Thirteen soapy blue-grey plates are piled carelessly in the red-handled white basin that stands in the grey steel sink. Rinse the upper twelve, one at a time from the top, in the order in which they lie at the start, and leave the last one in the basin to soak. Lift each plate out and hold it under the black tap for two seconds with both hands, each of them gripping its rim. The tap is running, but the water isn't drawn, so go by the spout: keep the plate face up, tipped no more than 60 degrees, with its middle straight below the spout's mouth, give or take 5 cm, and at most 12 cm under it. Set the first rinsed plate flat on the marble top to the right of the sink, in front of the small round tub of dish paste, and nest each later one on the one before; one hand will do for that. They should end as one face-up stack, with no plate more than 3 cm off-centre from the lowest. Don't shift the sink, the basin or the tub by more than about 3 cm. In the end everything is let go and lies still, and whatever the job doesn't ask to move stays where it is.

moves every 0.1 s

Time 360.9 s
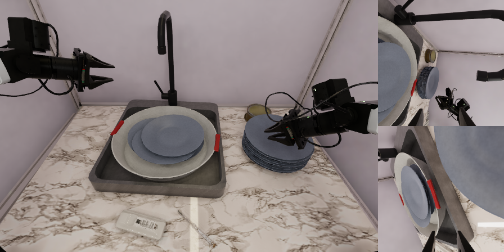C540 R562600364441566546553575461023 L444560385577533554528406518038

R426522527495492493500
R425524526495492492500
R430528524494493492500
R436531522494495492500
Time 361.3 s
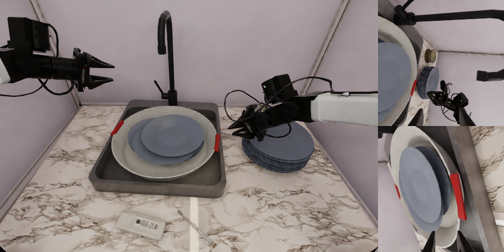C540 R535605373436567536560574469023 L444560385577533554528406518038

R452533518495498492500
R464533515495501493500
R478530511496503493500
R485525510496504493500
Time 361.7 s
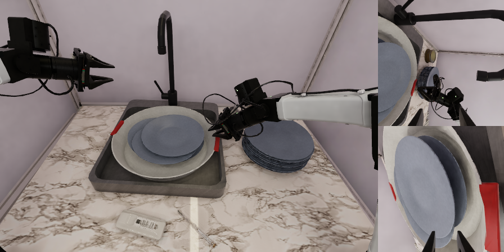C540 R522612379435569533562573470023 L444560385577533554528406518038

R492520506496504494500
R496516503496504494500
R500514499496504494500
R502514497496503493500
